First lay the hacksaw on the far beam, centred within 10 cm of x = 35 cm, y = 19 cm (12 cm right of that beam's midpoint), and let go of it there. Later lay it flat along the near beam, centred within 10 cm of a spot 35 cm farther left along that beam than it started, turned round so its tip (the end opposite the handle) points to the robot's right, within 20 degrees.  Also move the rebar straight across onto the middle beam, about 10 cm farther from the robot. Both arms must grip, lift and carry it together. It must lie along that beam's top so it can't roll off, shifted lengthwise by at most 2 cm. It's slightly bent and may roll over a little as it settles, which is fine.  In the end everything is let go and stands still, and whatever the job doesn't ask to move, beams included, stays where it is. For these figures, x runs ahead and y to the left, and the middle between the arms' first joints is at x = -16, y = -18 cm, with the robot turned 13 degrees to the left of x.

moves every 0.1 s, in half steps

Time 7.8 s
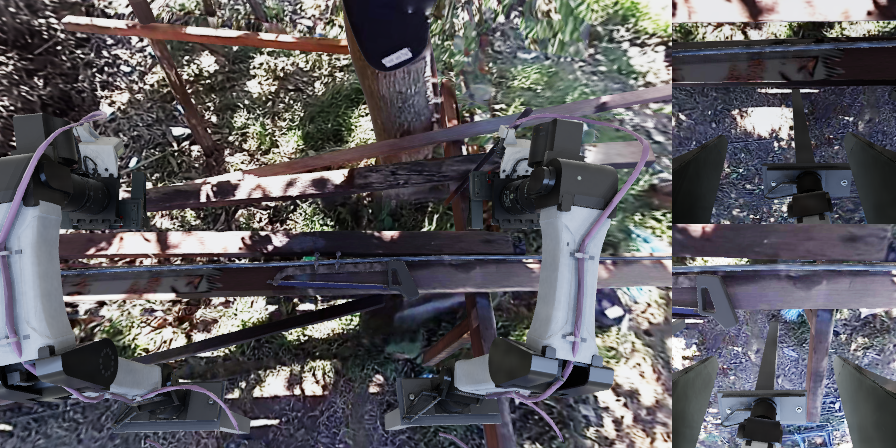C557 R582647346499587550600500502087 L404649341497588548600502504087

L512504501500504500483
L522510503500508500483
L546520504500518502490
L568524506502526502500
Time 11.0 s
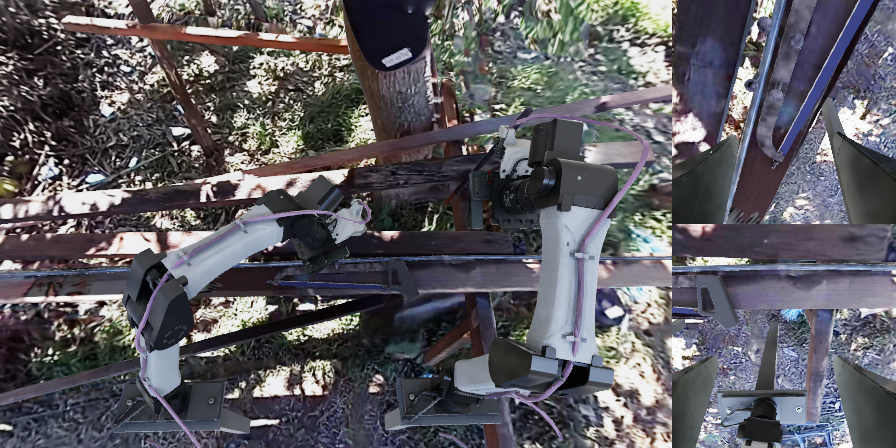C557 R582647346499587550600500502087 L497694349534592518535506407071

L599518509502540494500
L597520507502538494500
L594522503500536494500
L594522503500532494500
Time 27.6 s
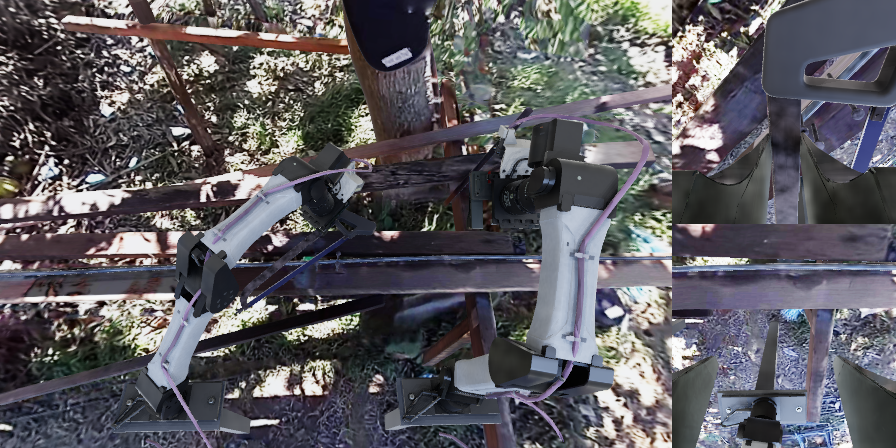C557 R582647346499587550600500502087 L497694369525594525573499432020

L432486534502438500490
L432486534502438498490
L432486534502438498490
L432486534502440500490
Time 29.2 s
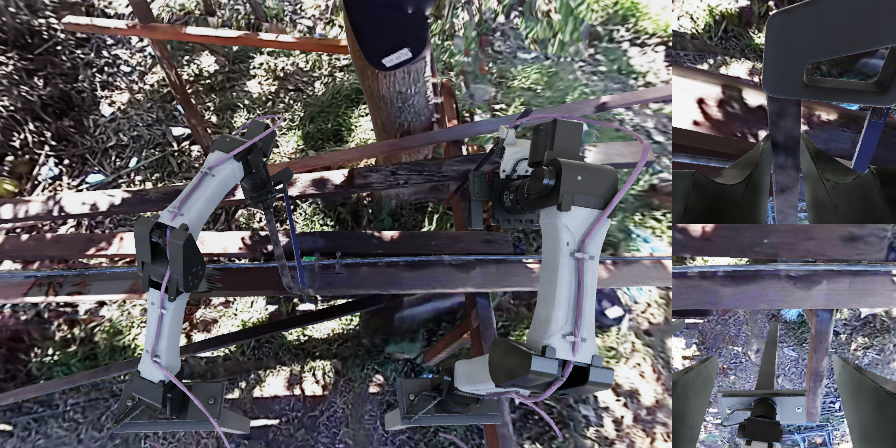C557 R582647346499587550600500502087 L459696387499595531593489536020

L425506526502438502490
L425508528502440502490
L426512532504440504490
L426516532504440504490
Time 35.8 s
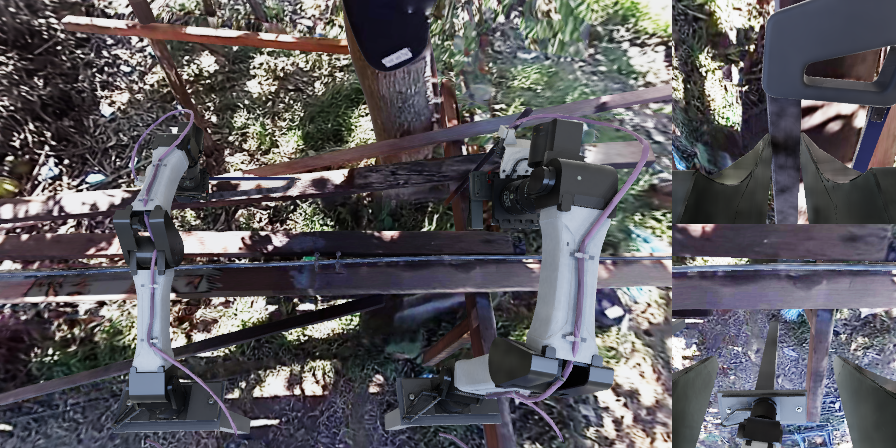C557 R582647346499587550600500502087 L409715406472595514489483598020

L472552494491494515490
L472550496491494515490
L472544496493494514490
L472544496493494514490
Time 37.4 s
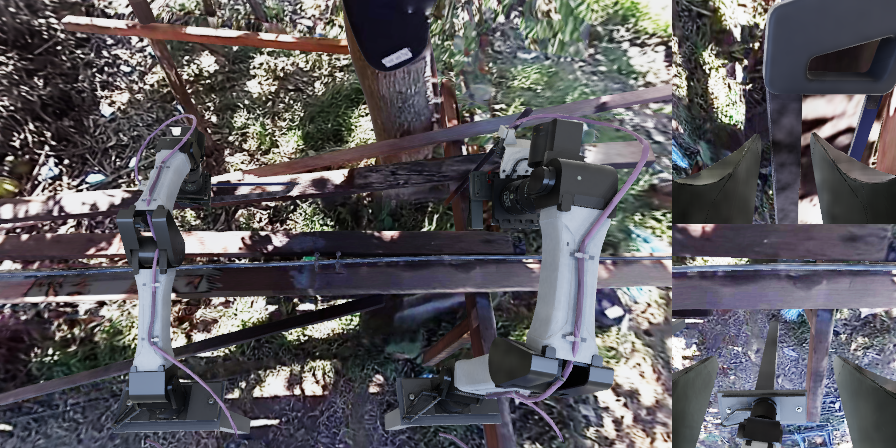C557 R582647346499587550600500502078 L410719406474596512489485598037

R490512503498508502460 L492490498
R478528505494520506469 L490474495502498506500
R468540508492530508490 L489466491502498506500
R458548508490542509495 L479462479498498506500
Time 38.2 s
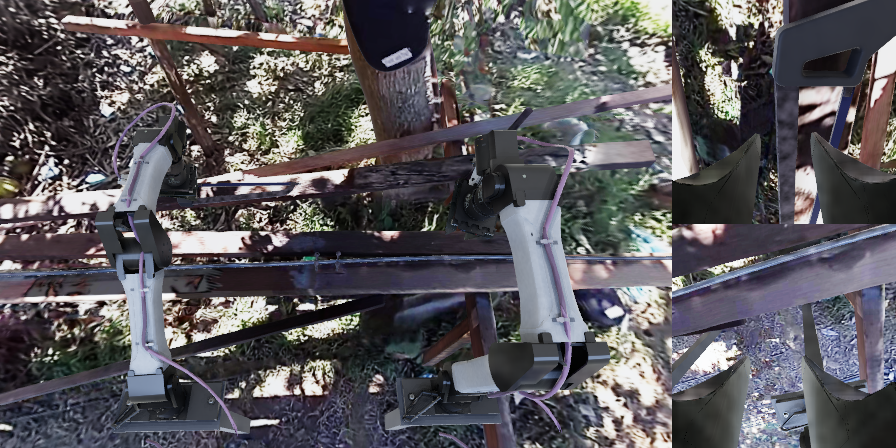C557 R570661349505592540596507472038 L403706402475596514487482597037

R475542511492546506500 L447514443482504505500
R471544512492544506500 L446518435482506503500
R469544514492540506500 L447516439484506503500
R469548514490542507500 L439510437488506505500
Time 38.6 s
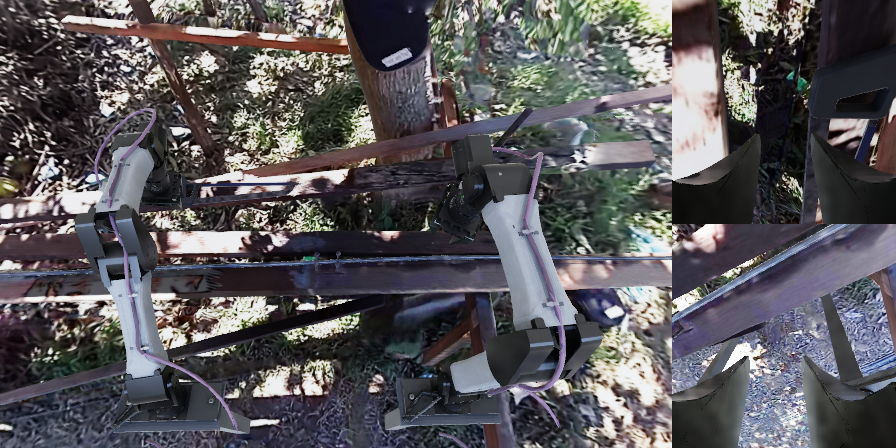C557 R565668351508594534588509454038 L395706393476597509487487598037

R467550514492544506500 L436510435488508505500
R469546514492540504500 L447512437486508503500
R467548512492542506500 L443512437486508503500
R465550514492544506500 L440516435486508503500
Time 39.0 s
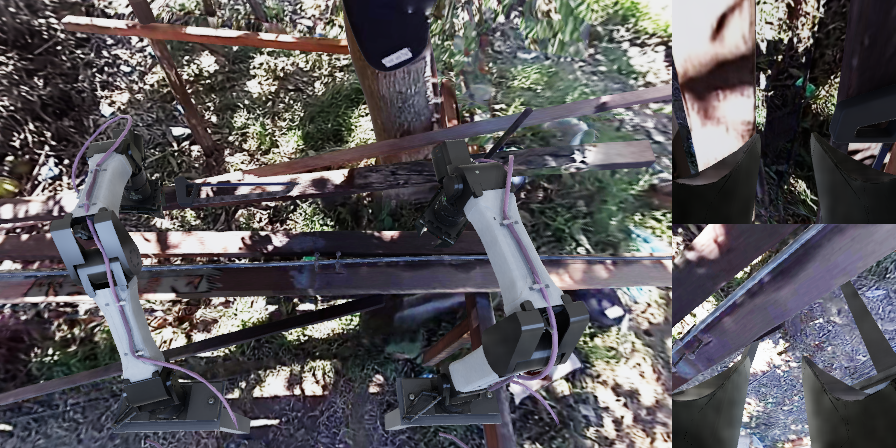C557 R559675352510596527578510438038 L386705385477597507488490599037

R469546512492540504500 L447516439484508503500
R467550512492540504500 L444514435484508503500
R465552514492542506500 L442514431484508503500
R469548512492540504500 L449514437486508503500
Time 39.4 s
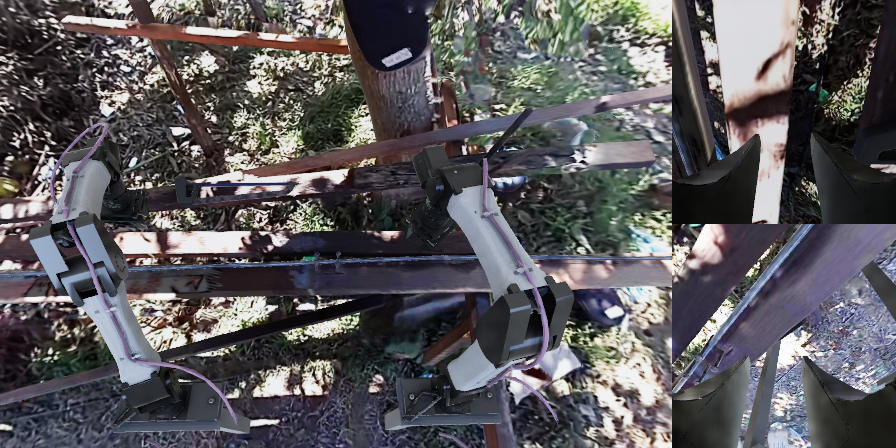C557 R553682354510597521565509425038 L376705376478597504489494599037

R467550512490542505500 L442514435486508503500
R461552512490542507500 L442514433486508503500
R464548510492538506500 L449516437486508501500
R460552510490540509500 L446520435486508501500
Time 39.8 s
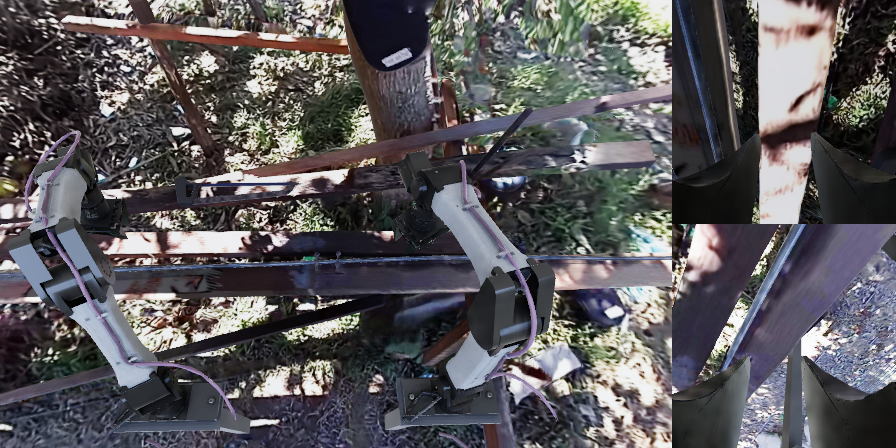C557 R548689356511598514550507413038 L367704368478598502490496599037

R454554510491544511500 L444524433486508501500
R460548508490538509500 L459524442486508501500
R460550504488538509500 L461530444486508503500
R462546506490536507500 L467534450488508503500
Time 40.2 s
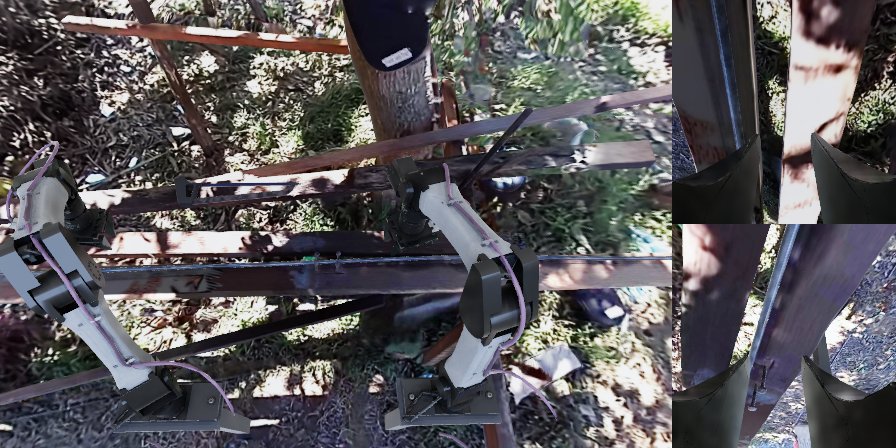C557 R542696358508599508532505406038 L359706361478598500491498600037

R462546506490534507500 L469536450488506501500
R472536502492526504500 L478530457488506501500
R476530501494524504500 L484528465490506501500
R478528501494522504500 L488528469492506500500
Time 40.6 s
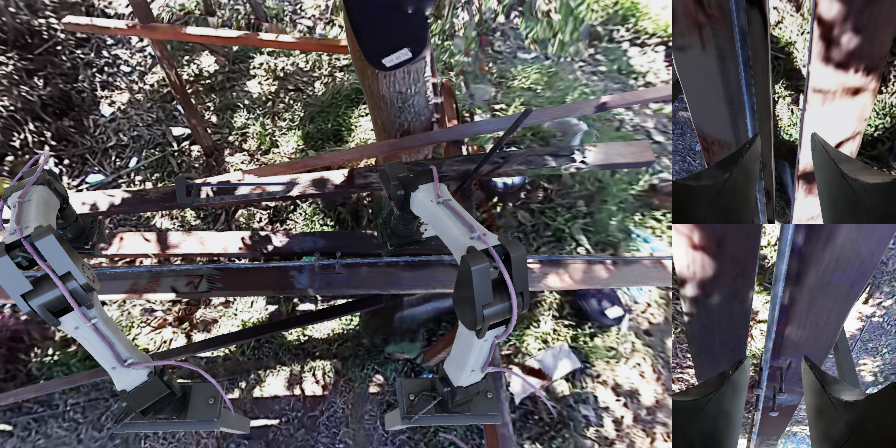C557 R538700359506600504519503402038 L355709357479598500492499600037

R478532499492518504500 L488530467492504500500
R480530497492516502500 L488528467490502501500
R482528497494514502500 L490526468490502501500
R484522497496510502500 L493522474490502503500
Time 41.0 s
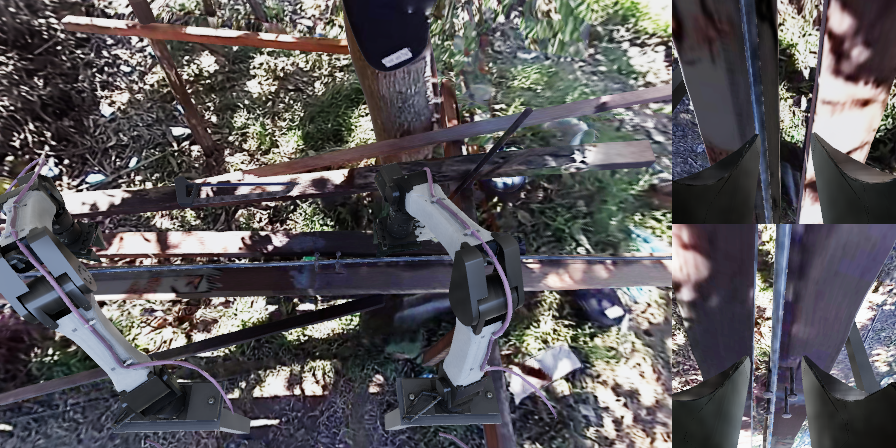C557 R536703360504600502512501401038 L353711355479598500493499600037

R486522497494510500500 L493524474490502501500
R486524497494510500500 L493524472490502501500
R486524499494510500500 L491526472490502501500
R488518499496508500500 L495524474490502501500
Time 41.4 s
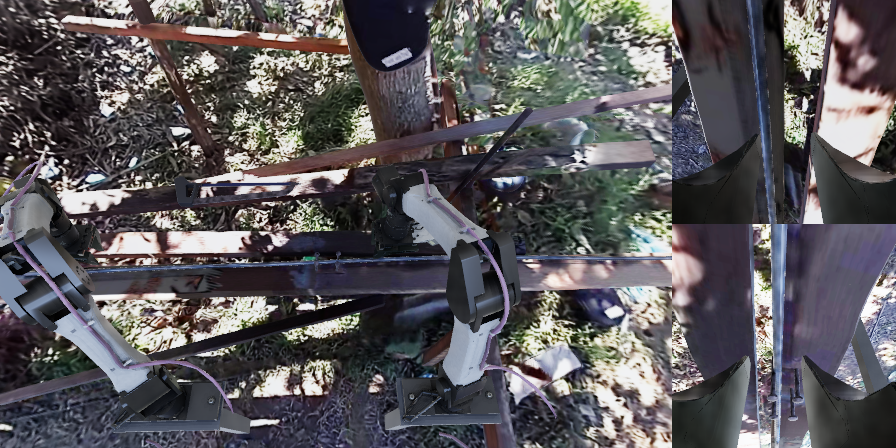C557 R534705360504600500507499400038 L352711354479598500493499600037

R492514496 L499522478492502500500
R492510496 L501520480492502500500
R494510496 L503518480490502501500
R494510496 L501516482490502503500
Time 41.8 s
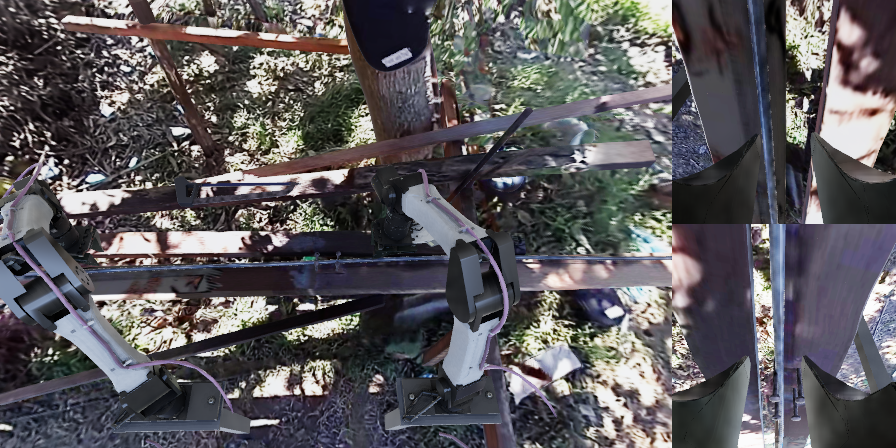C557 R534705360503600499506499400038 L352712353479598500493499600037

R494510496 L501516482490500503500
R494510496 L501516482490500503500
R494510496 L501516482492500502500
R494510496 L501516482490500503500
R496510496 L501516482490500501500
R500508498 L501516482490500501500
R500504498 L499516482490500503500
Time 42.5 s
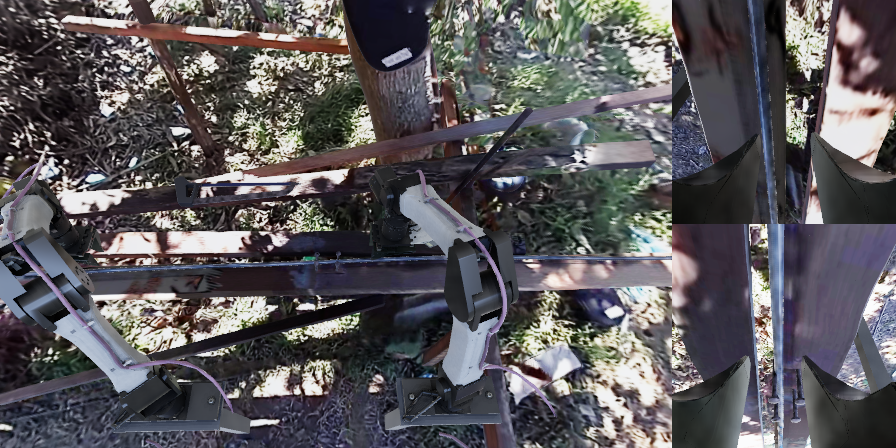C557 R533706360504600499506499400038 L352712353479598500493498600037

R500504498 L499516482490500501500
L501516482490500501500
L501516482490502501500
L499516482490502503500
L499516482490500503500
L501516482490500501500
L501516482490500501500
L501516482490500501500
L499516482490500503500
L501516482490500503500
L501516482490500501500
L499516484490500501500
L499514484492500502500
L499514484492500502500
R504514494500502500494 L502532466490498503500
R503524490500502500494 L505546452492496502500
R505522488 L505544448490496501500
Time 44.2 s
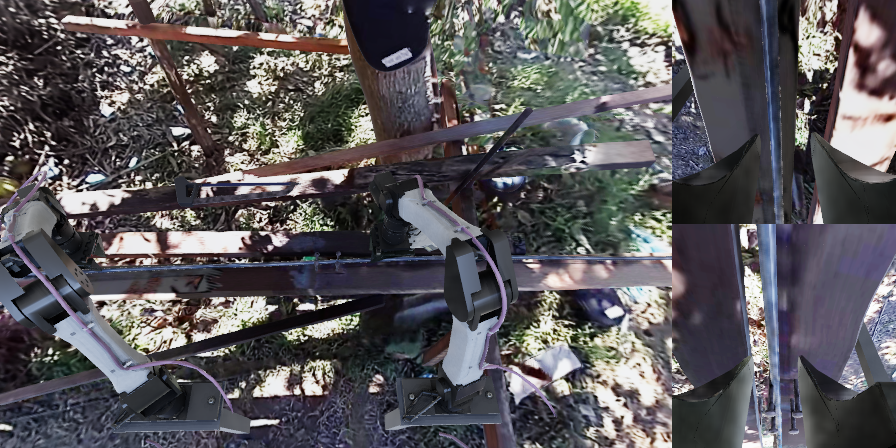C557 R534710359504600498505498400033 L353716350479598499492499600037

R502518494 L500542462490496501500
R500518500 L497540480492498502500
R500512500 L497532484492500502500
R500514502 L499536484490500503500
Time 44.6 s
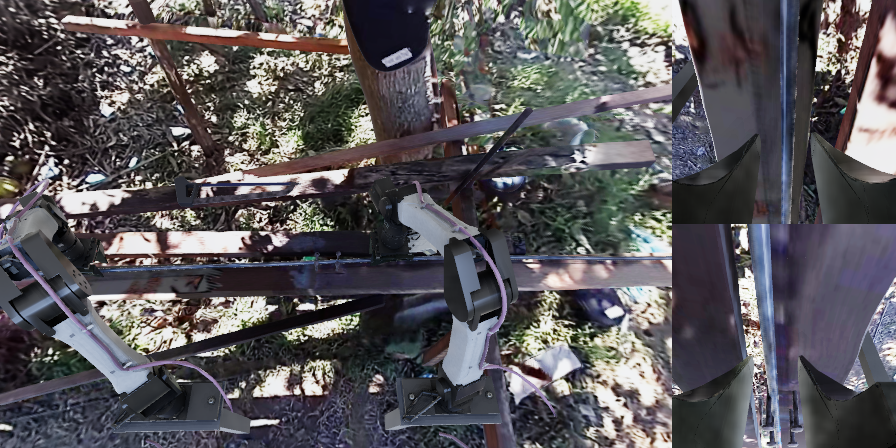C557 R534713358504600499505498400033 L352719349479598500491498600037

R498516504 L497540486492500502500
R500514502 L499540484490500501500
R500514500 L503542480488500499500
R500512500 L501546482488500499500
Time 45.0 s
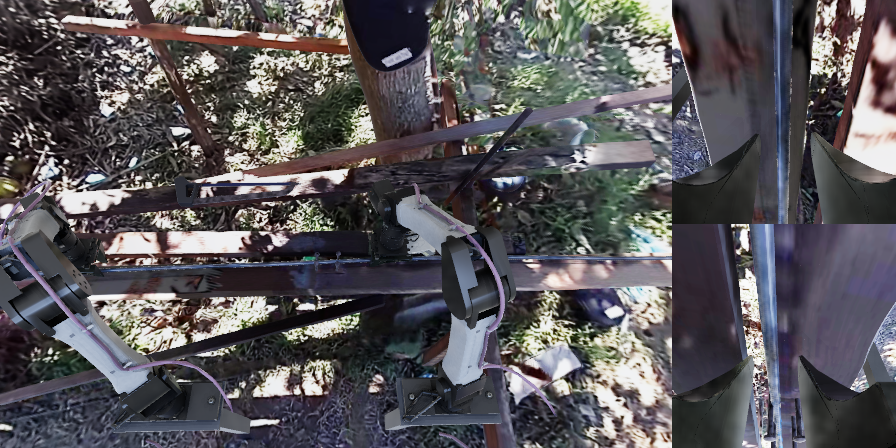C557 R533716359504600499505499400033 L352720349477597501491497600037

R500512500 L501548480488500499500
R500514500 L503554478486500497500
R500514500 L505558476486500497500
R500510500 L505556476486500497500
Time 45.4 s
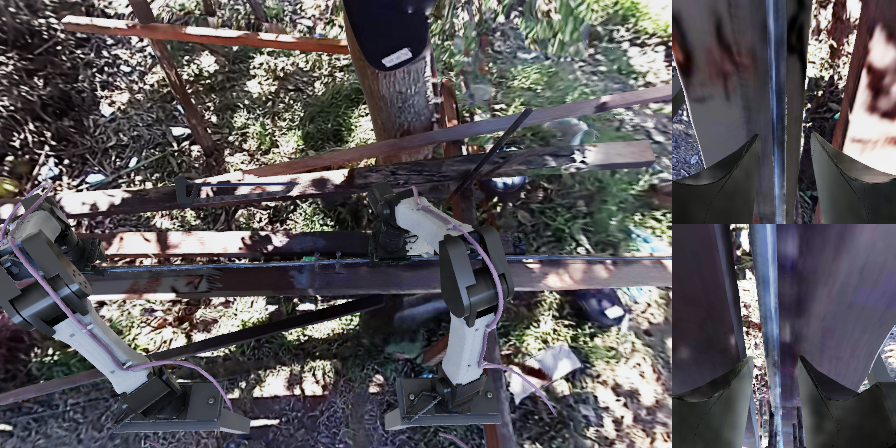C557 R533718359504600499505499400033 L351721350476597502491495599037

R500504498 L507552474484500495500
R500504498 L507548476484500495500
R500504498 L505546476486500497500
R500504498 L505544478486500497500
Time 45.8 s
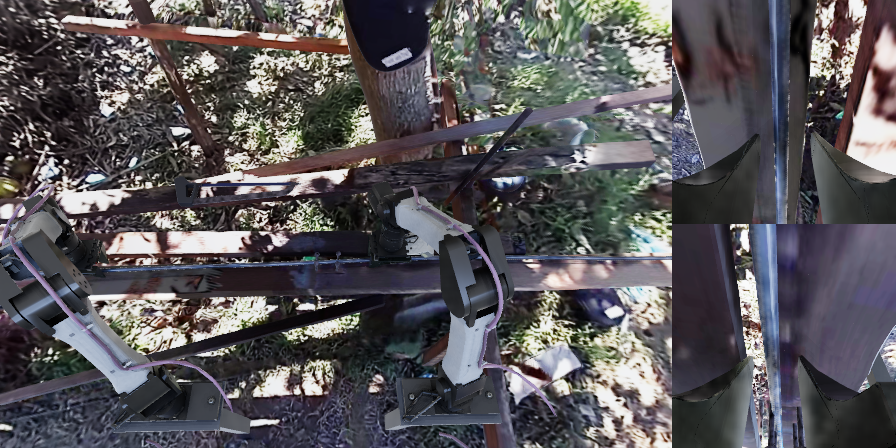C557 R533718359504600499505499400033 L351722350477597502491496600037

R500504498 L505542478486500497500
R500504498 L505542478486500497500
R500504498 L505542478486500497500
R500504498 L505542478486500497500
R500504498 L505542478486500497500
R500504498 L505542478486500497500
R500504498 L503536478486500497500
R500504498 L503534480488500499500
R500504498 L503534480488500499500
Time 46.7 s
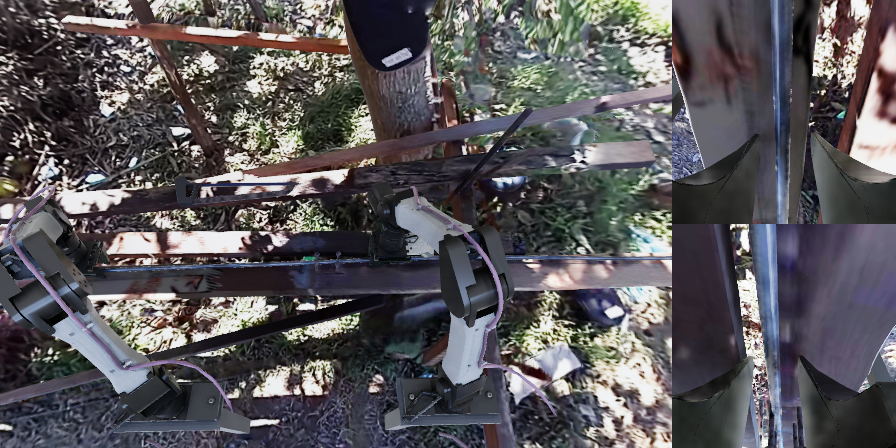C557 R533718359504600499505499400033 L352723349477597501491497600037

R500504498500502500489 L503530480488500499485
R500504498500502500489 L503526480488500499485
R502504498500502500472 L503526484490500499469
R504504500500500498477 L503526488492500496477
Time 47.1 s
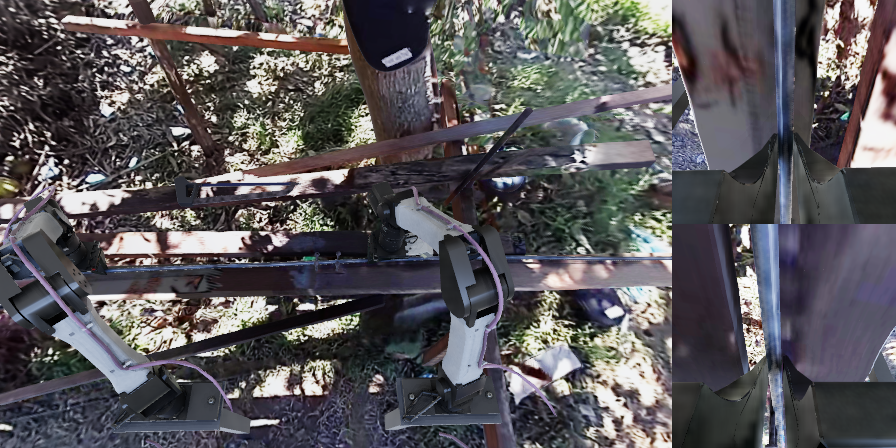C557 R533718359502600499504499400010 L351723349477597500492498600011

R506504498500500496490 L505526486490498497490
R506504498500500498490 L505526486490498497490
R506504498500500498490 L505524486490498497490
R506504498 L505526486490498497490
R506504498 L505526486490496497490
R506500500 L505518488490496497490
R506496500 L503510490490498497490
R506484506 L500492498492498498490
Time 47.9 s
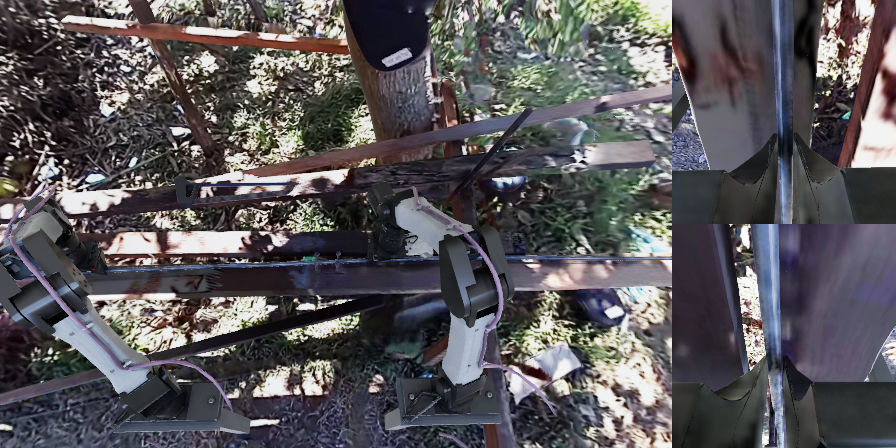C557 R533718359502600499505499400010 L351723349477597500493499600011

R505474510 L498474504492496498490
R503458518 L497452510494496500490
R503444524 L495428518
R500430534508502500490 L489412527504496506490
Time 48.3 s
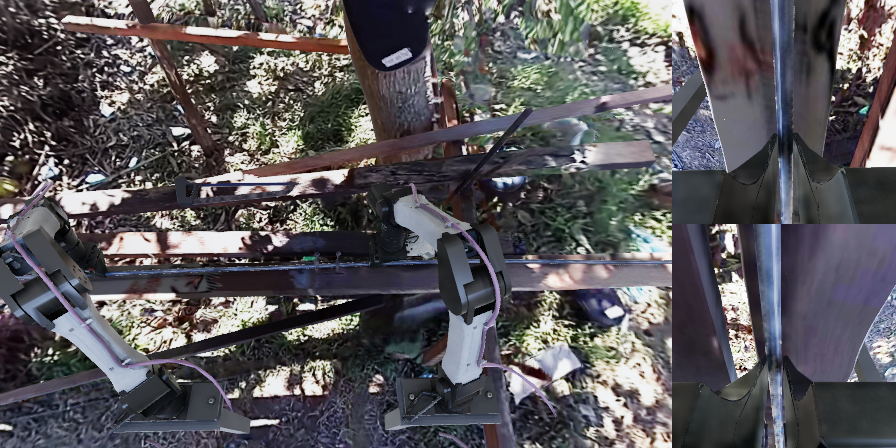C557 R534717356505599491505491401010 L353722346483598490494509599011

R494418546516502503490 L484396539513494509490
R493412548520502505490 L480388545519494513490
R494412542518504505490 L480388545521494515490
R498412534516504505490 L482390543521494515490
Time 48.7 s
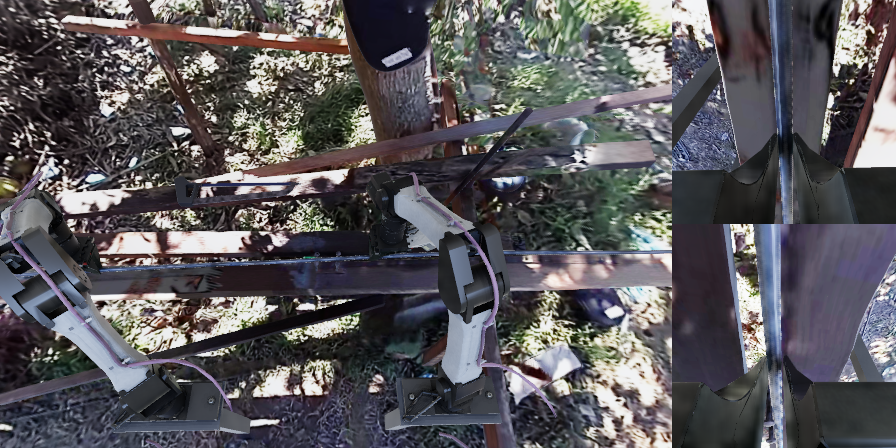C557 R533711359506600492506492401010 L352716346484598488493511599011

R498412532516504505490 L484388543521496515490
R498418538516504505490 L483390555521496515490
R496422544516506505490 L483392563521496515490
R497438558516506505490 L484404581521496517490
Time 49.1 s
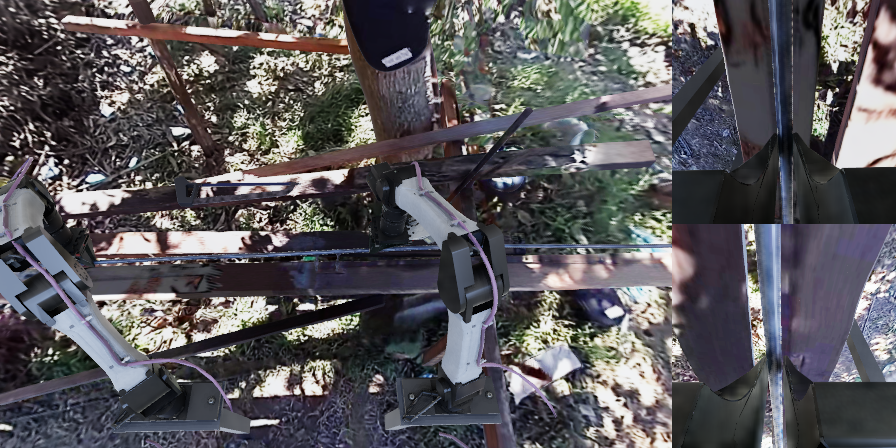C557 R532704361505600493506492400010 L351709349484598488494511599011

R496452568516506503490 L485416593521498515490
R496464572514506503490 L487422599521498515490
R500466568512506503490 L491424593521498515490
R503464560512506503490 L494420582521496515490
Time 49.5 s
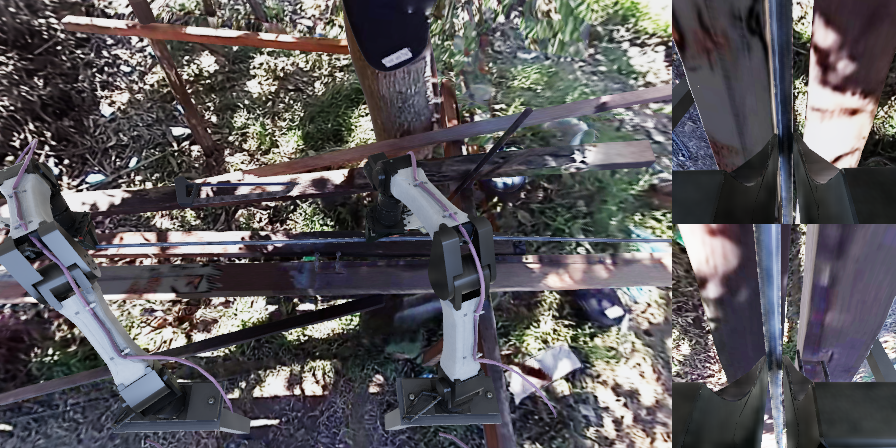C557 R531705369505600493504493400010 L349709360484598488495511599011

R504460546512504503490 L497418560521496515490
R504460542514504503490 L497416554525496519490
R504458540514504503490 L497414550529496518490
R502456542514504505490 L495412552529496520490
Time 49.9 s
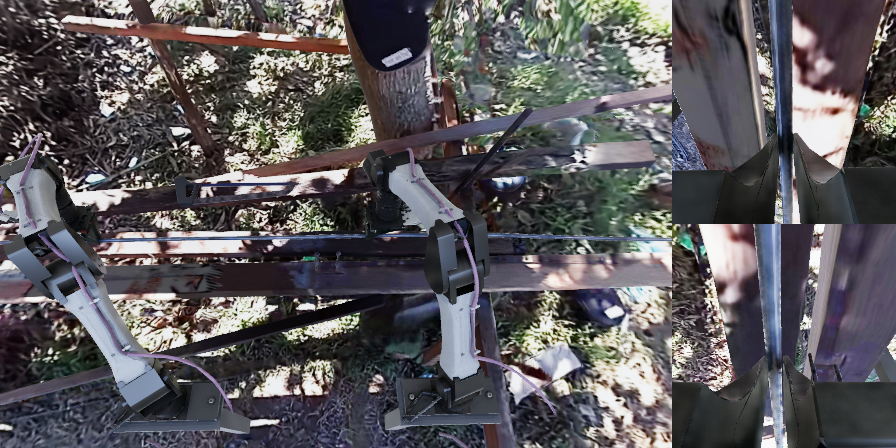C557 R531706372506600493504493400010 L349709364483598489496511599011

R500456542514504505490 L497412552529496520490
R502454540512504505490 L497412556531496520490
R502452532512506505490 L499412552529498520490
R502452530512506505490 L499412552529498520490
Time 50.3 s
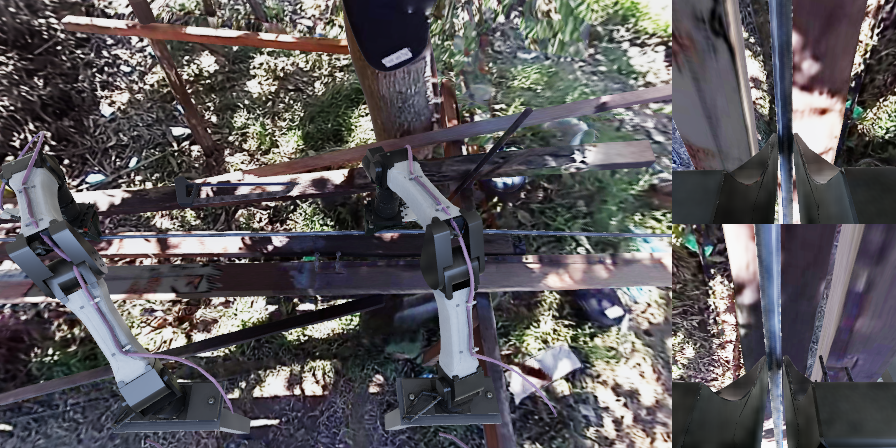C557 R531707375506600494504494400010 L349709366481598491495508600011

R502452530512506507490 L497412552529498520490
R500454532512506507490 L497410550529496520490
R500454528512506507490 L496410544527496519490
R499452524512504507490 L498410538525496517490
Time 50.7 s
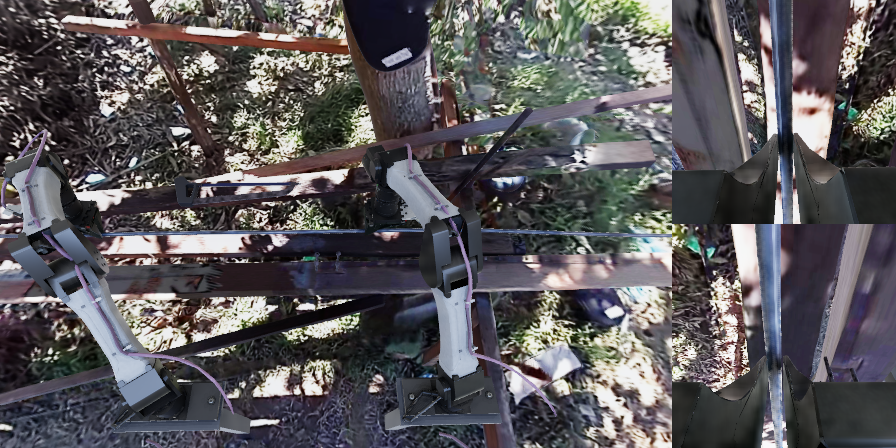C557 R531707376507600494504494400010 L349709368480598494496506600011

R499450522512504507490 L496410536525496517490
R499450522512504507490 L496410536525496517490
R499450522512504507490 L496410536525496517490
R499450520512504507490 L496410536525496517490
R499450522512504507490 L496410536525496517490
R499452520512504507490 L498414534523496515490
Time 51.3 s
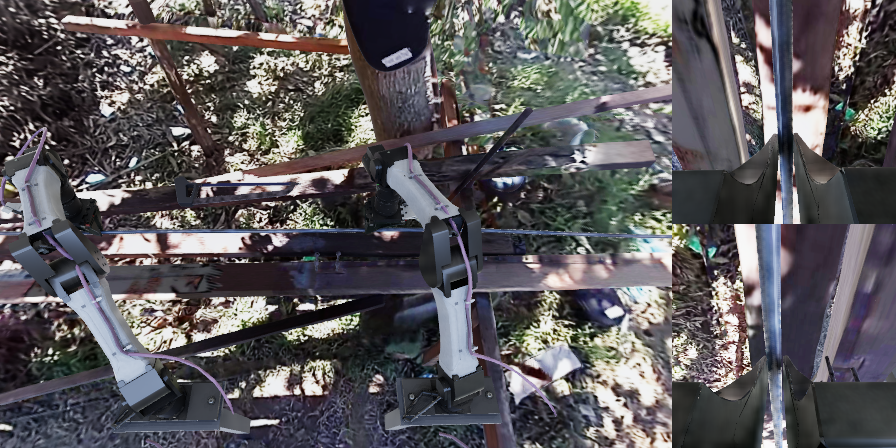C557 R531707377507600495503494400010 L349707370478598496496504600011

R499452518510504507490 L496424528521496515490
R499454516510504507490 L495436518519496511490
R499454516510504507490 L495448510515494509490
R499450516510502507490 L492448504512494507490
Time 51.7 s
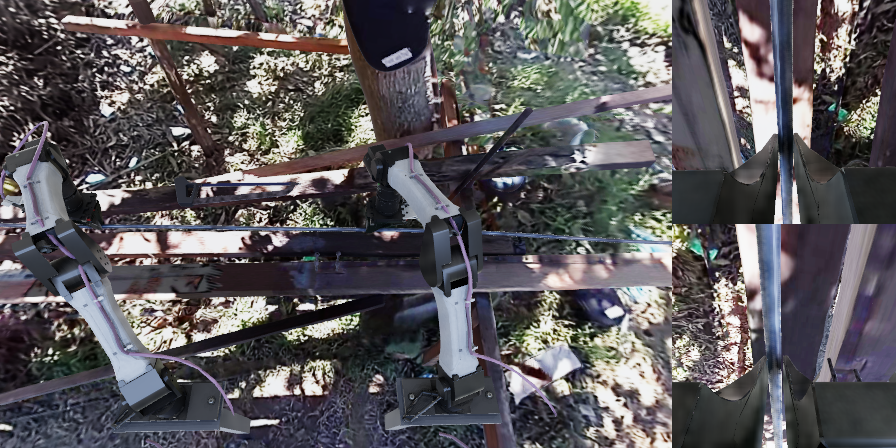C557 R531707377507600494502494400010 L350705373477597499497501600011

R499450516510502507490 L492448502512494507490
R497450516512502507490 L492448504512494507490
R497452516512502507490 L492448504512494507490
R497452516510502507490 L490448505515494509490
R499454516510504507490 L492454504512494507490
R499458516512504507490 L492462500510494505490
R499466514512504507490 L492480498506494504490
R503474512510504507490 L494496496504494502490
R504484506508504508490 L494518492500494500490
R506486502508504506490 L497538486496496496490
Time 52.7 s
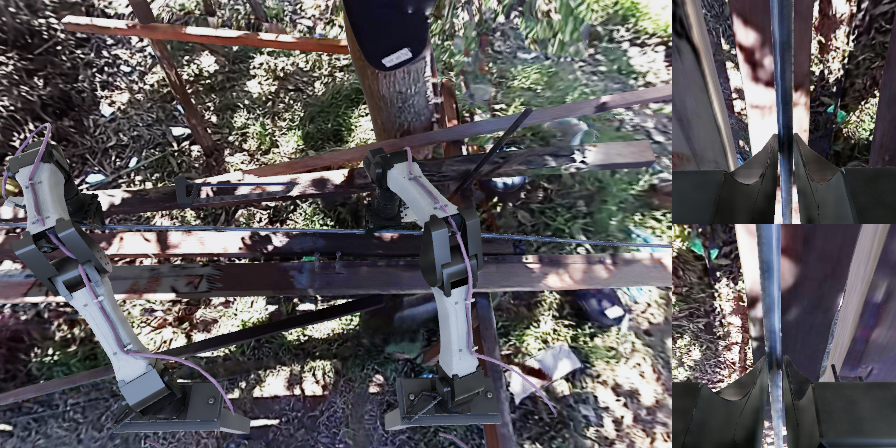C557 R531711377506600495502495400010 L350707373476597499497500600011

R504484502508504506490 L497548484494496496490
R504486500508504506490 L499550484494496496490
R504480502506504506490 L499534486496496496490
R504480502506504506490 L497532486
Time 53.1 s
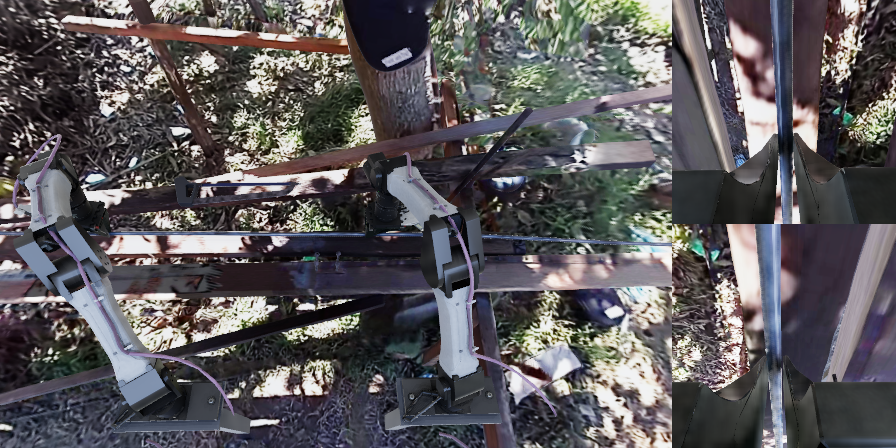C557 R531713377506600496502495400010 L350715373477597496497503600011

R504482502506504506490 L497532486
R502484504506504506490 L497534488
R502478502506504506490 L497520488
R502476504506504506490 L497510490
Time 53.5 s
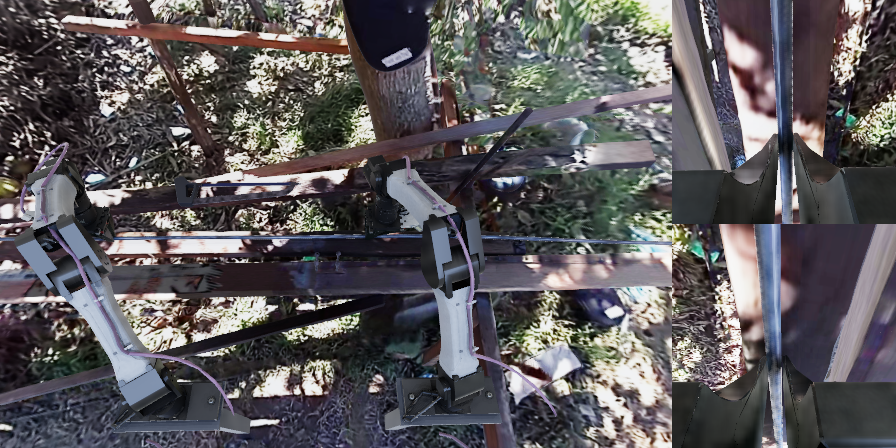C557 R532716377506600496502496400010 L350720372478597496497504600011

R502476504506504506490 L497510490
R502478504504504506490 L495514490
R502480504504504506490 L495514490
R502480504504504506490 L497514490
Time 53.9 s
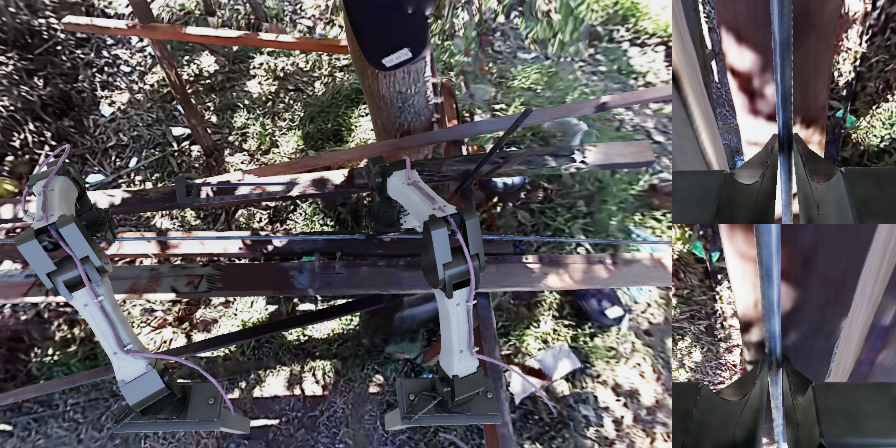C557 R532716377506600496502496400010 L350721372478597496497504600011

R502482504504504506490 L497520488
R502484504504504506490 L497526488
R502484504504504506490 L497526488
R502484504504504506490 L497524488
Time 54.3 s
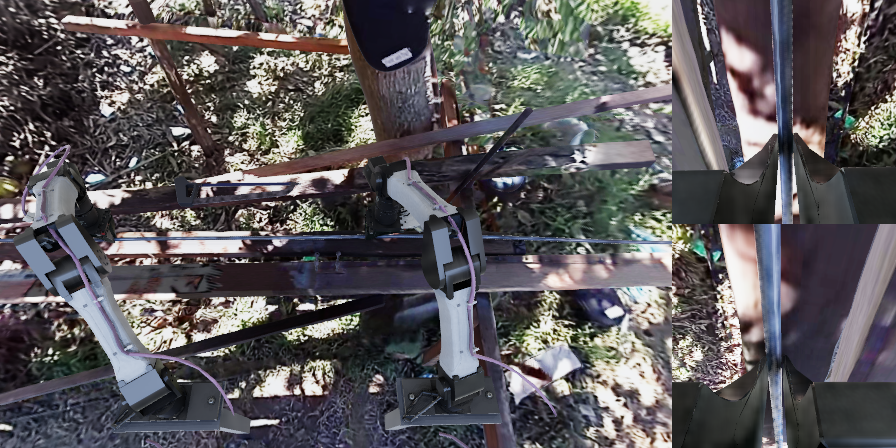C557 R532716377506600497502497400010 L350721372477597497497503600011

R502484502502504506490 L497524488
R502484502502504504490 L497524488
R502484504502504504490 L497524490
R502484504502504504490 L497524490
